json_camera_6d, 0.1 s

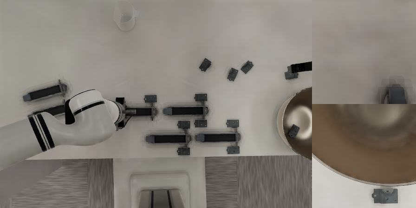R 442 -113 673, 12 -10 99, -98 15 13, 30. L -105 27 699, 3 3 100, -1 -100 3, 30. Camera 720, 0 -3 -100
{"right": {"position": [0.442, -0.113, 0.673], "rotation": [0.159, 0.984, 0.079, -0.980, 0.148, 0.133], "gripper": 0.030}, "left": {"position": [-0.105, 0.027, 0.699], "rotation": [-1.000, 0.015, 0.025, -0.014, -0.999, 0.029], "gripper": 0.030}}

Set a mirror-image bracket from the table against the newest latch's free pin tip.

{"right": {"position": [0.445, -0.104, 0.683], "rotation": [0.160, 0.984, 0.080, -0.980, 0.149, 0.132], "gripper": 0.031}, "left": {"position": [-0.105, 0.027, 0.699], "rotation": [-1.000, 0.014, 0.025, -0.013, -0.999, 0.030], "gripper": 0.000}}
